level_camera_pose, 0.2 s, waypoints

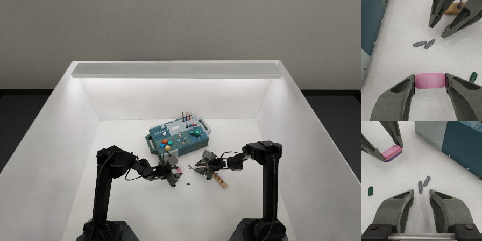R 99 949 495, -76 62 22, 29 1 96, 23. L -5 929 462, 63 67 39, 53 0 -85, 36. Camera 975, 1 74 67, 100 -1 0
R525737374424562522529501596023 L499732366563567539553500415036

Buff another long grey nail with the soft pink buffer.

R522739374424562521528501596023 L499732366562568539553500415000
